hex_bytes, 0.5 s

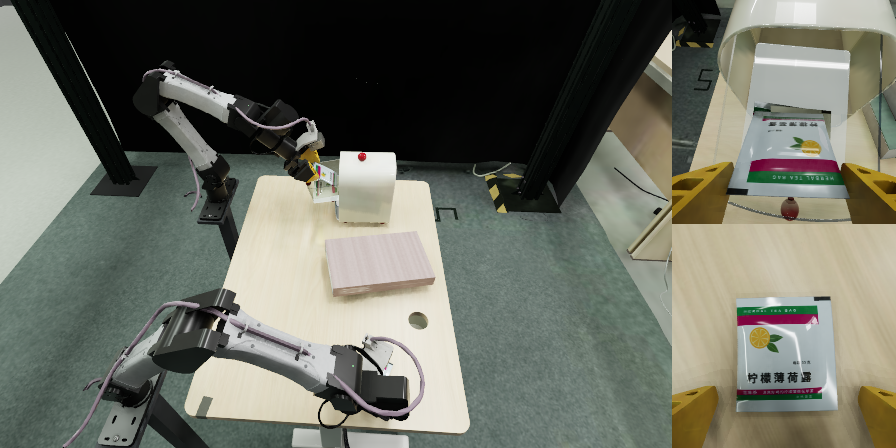R 64 817 311, 24 86 45, 89 0 -46, 93. L -63 669 874, 73 68 1, 1 0 -100, 68. Camera 836, 0 72 70, 100 0 0

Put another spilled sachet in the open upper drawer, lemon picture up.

7ED8097F680080080000C7D78028AF81E7988114E0
